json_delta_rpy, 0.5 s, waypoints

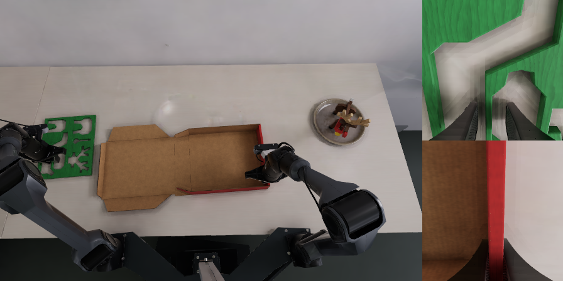R 225 -212 33, -2 -1 -100, 5 -100 1, 8. L 320 568 13, -3 -2 -100, 6 -100 2, 25. Camera 7 -11 956, 37 -1 -93, -2 -100 0

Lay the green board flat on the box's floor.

{"right": {"position": {"x": -0.1, "y": -1.2, "z": -2.0}, "rotation": {"roll": 0.0, "pitch": 0.1, "yaw": -0.1}, "grip": 0.00}, "left": {"position": {"x": 3.8, "y": 6.0, "z": 9.1}, "rotation": {"roll": 1.2, "pitch": -1.3, "yaw": 0.5}, "grip": 0.00}}
